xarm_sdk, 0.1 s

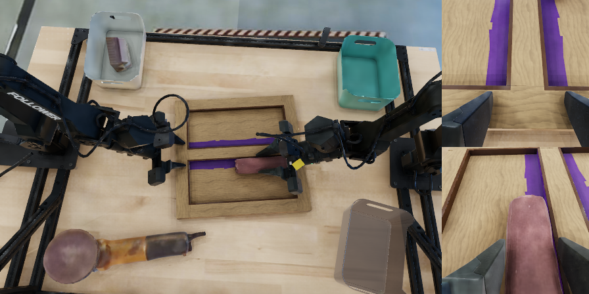R -23 -72 40, -10 83 -54, 99 12 0, 38. L -8 134 35, 9 -71 -70, -99 -13 0, 55. Camera -276 25 795, 36 1 -93, 6 -100 1
right.set_servo_cartesian([-23.2, -72.5, 39.5, -179.8, -57.0, 96.8])
right.set_gripper_position(409)
left.set_servo_cartesian([-8.3, 134.1, 34.6, 179.8, -45.6, -82.6])
left.set_gripper_position(590)

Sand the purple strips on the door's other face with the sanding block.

right.set_servo_cartesian([-24.7, -57.8, 39.1, -179.6, -57.4, 96.6])
right.set_gripper_position(0)
left.set_servo_cartesian([-8.5, 136.8, 31.2, 179.8, -44.5, -82.9])
left.set_gripper_position(592)
